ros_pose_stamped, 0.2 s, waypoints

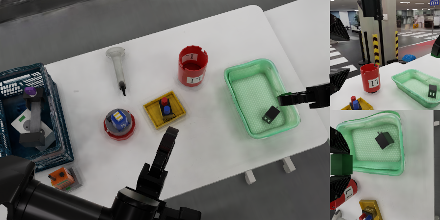R 380 -481 233, 40 27 -87, 0 95 30, 35. L 363 -121 318, 71 -63 -32, -22 24 -95, 48. Camera 129 -21 1166, 34 -12 -93, -34 -94 0
right_pose: {position: {x: 0.3805, y: -0.4809, z: 0.2326}, orientation: {x: 0.032, y: 0.967, z: 0.148, w: 0.203}}
right_gripper: {position: 0.0346}
left_pose: {position: {x: 0.3632, y: -0.1212, z: 0.3181}, orientation: {x: -0.322, y: 0.746, z: -0.527, w: 0.249}}
left_gripper: {position: 0.0477}

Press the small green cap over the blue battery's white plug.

right_pose: {position: {x: 0.3837, y: -0.4751, z: 0.2385}, orientation: {x: 0.002, y: 0.966, z: 0.158, w: 0.207}}
right_gripper: {position: 0.0000}
left_pose: {position: {x: 0.3649, y: -0.1216, z: 0.3186}, orientation: {x: -0.320, y: 0.746, z: -0.527, w: 0.251}}
left_gripper: {position: 0.0471}
